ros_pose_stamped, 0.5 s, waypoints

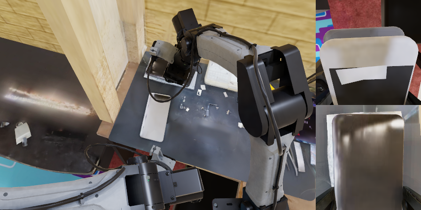R 433 -42 30, 23 29 -93, 93 -36 11, 71. L 35 38 85, 0 0 -100, -41 -91 -1, 60. Camera 0 15 703, 42 -1 -91, -2 -100 0
right_pose: {position: {x: 0.4326, y: -0.0415, z: 0.0295}, orientation: {x: -0.806, y: -0.562, z: -0.179, w: 0.057}}
right_gripper: {position: 0.0707}
left_pose: {position: {x: 0.0346, y: 0.0383, z: 0.0852}, orientation: {x: -0.978, y: 0.208, z: -0.001, w: 0.002}}
left_gripper: {position: 0.0601}

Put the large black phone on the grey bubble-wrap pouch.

right_pose: {position: {x: 0.4326, y: -0.0421, z: 0.0287}, orientation: {x: -0.806, y: -0.561, z: -0.179, w: 0.059}}
right_gripper: {position: 0.0943}
left_pose: {position: {x: 0.0346, y: 0.0381, z: 0.0853}, orientation: {x: -0.978, y: 0.208, z: -0.002, w: 0.002}}
left_gripper: {position: 0.0196}
